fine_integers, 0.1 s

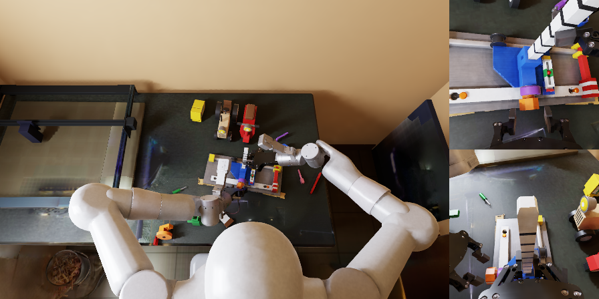R 477 -31 139, 15 85 -50, 99 -17 0, 14. L 390 3 64, 53 -38 -76, -18 -92 34, 41. Camera 36 52 1191, 42 0 -91, 0 -100 0
47704,-3097,13933,-17432,-14656,-10037,1391,38951,256,6350,26303,-1056,8137,4076

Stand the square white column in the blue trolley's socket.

47732,-3107,13810,-17522,-14583,-10079,2891,38961,262,6368,26303,-1056,8133,4215
